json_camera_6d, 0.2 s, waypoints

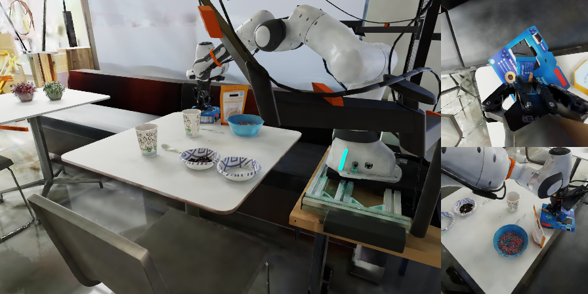R -98 -218 1576, -8 78 62, 75 45 -48, 40. Camera 464, 0 -93 -38
{"arm": {"position": [-0.098, -0.218, 1.576], "rotation": [0.653, -0.426, 0.626, 0.753, 0.452, -0.478], "gripper": 0.040}}

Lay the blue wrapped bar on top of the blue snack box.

{"arm": {"position": [-0.098, -0.218, 1.576], "rotation": [0.655, -0.424, 0.626, 0.752, 0.451, -0.481], "gripper": 0.056}}
